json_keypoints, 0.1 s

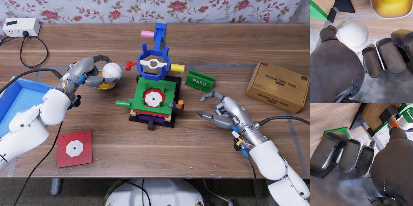R 506 -170 129, 29 85 -44, -93 36 7, 38, tips -49 -137 236, -47 -185 236, -19 -143 134, -1 -140 129, 18 -149 122. L 650 143 139, 20 -64 -74, 94 34 -4, 65, tips -67 128 229, -69 209 228, -29 149 127, -8 150 123, 8 157 114. Camera 149 -4 863, 46 -1 -89, -4 -100 -1
{"right": {"points": [470.8, -271.8, 181.8, 532.8, -180.2, 127.1, 479.2, -159.6, 131.1], "thumb": [-49.4, -136.5, 235.7], "index": [-46.7, -184.8, 235.9], "middle": [-18.9, -142.6, 133.7], "ring": [-1.1, -140.2, 128.7], "little": [18.4, -148.8, 122.4]}, "left": {"points": [625.6, 220.2, 227.7, 689.7, 157.3, 137.4, 609.6, 128.4, 140.9], "thumb": [-67.1, 128.4, 228.6], "index": [-68.9, 208.6, 228.1], "middle": [-29.0, 149.2, 126.9], "ring": [-8.3, 150.1, 122.8], "little": [8.4, 157.3, 113.6]}}

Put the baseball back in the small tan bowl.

{"right": {"points": [470.8, -271.8, 181.9, 534.1, -180.7, 127.2, 477.9, -159.1, 131.3], "thumb": [-49.3, -136.6, 235.7], "index": [-46.5, -184.5, 235.9]}, "left": {"points": [636.5, 238.1, 216.4, 700.2, 181.4, 125.0, 636.8, 151.4, 126.3]}}
